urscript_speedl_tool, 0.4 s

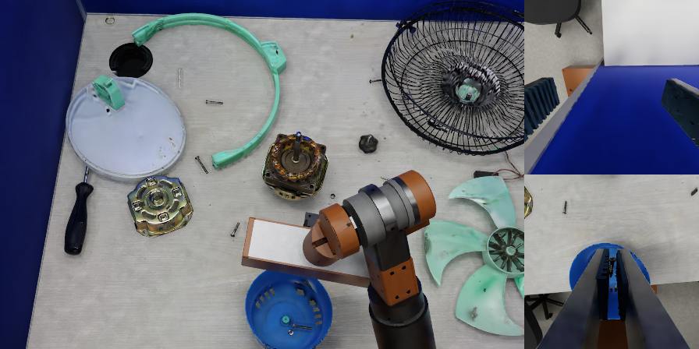R 53 810 252, -5 98 20, 98 8 -16, 5. L -436 512 209, -1 100 0, 5 0 100, 88. Camera 955, 0 90 43, 100 0 0

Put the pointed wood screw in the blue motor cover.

speedl(in_tool([-0.043, -0.003, 0.060, -0.05, -0.13, -0.23]), a=5) # right
rq_move(255) # right
speedl(in_tool([0.000, 0.000, 0.000, 0.00, 0.00, 0.00]), a=5) # left
rq_move(0) # left
